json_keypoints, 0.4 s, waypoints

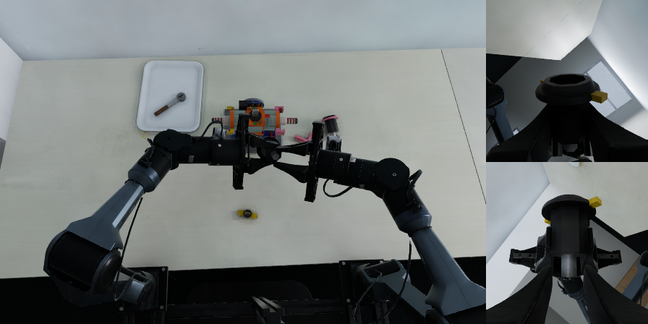R 242 -53 332, 30 90 -31, -80 6 -60, 29. L 264 -36 303, 9 -96 -28, 79 -11 61, 36. Camera -5 42 993, 34 -2 -94, -3 -100 1
{"right": {"points": [205.6, -160.9, 369.3, 261.2, -54.1, 347.0, 222.2, -51.0, 317.9]}, "left": {"points": [254.3, 78.2, 337.1, 286.5, -39.5, 320.2, 242.5, -33.4, 286.4]}}

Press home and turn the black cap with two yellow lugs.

{"right": {"points": [194.1, -193.4, 380.0, 250.5, -87.3, 356.3, 211.7, -84.5, 326.8]}, "left": {"points": [253.9, 78.2, 337.0, 272.1, -37.5, 309.2, 256.3, -35.4, 297.1]}}
